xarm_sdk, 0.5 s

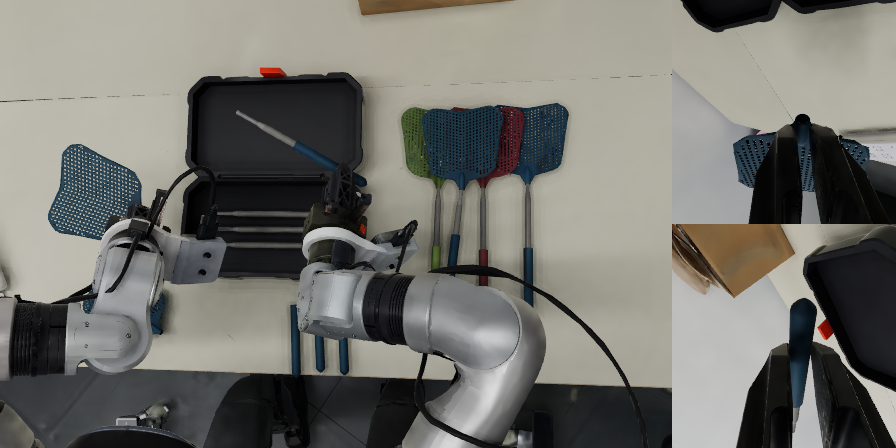R 367 -76 156, 91 0 -41, -35 50 -79, 12. L 315 147 193, 53 36 -77, -84 37 -40, 8. Camera 145 -201 864, 22 17 -96, 2 -98 -17
right.set_servo_cartesian([367.4, -76.4, 155.8, -117.2, 27.2, -103.0])
right.set_gripper_position(122)
left.set_servo_cartesian([315.0, 147.3, 193.2, -152.7, 29.7, -99.7])
left.set_gripper_position(82)

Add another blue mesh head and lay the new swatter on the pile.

right.set_servo_cartesian([367.5, -76.4, 155.9, -117.2, 27.2, -102.9])
right.set_gripper_position(0)
left.set_servo_cartesian([382.6, 115.2, 225.6, -130.8, 40.2, -100.4])
left.set_gripper_position(0)
